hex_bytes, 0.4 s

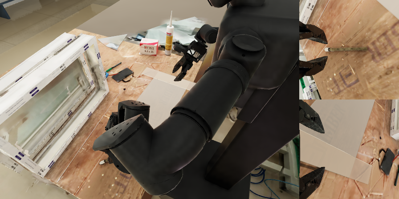R 147 756 849, -54 84 -12, 0 14 99, 94. L -187 740 316, -37 91 -18, 43 0 -90, 39. Camera 781, 0 75 66, 100 0 0

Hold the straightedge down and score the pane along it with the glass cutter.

8D0840853A7D7195B90098008008008008008009A9
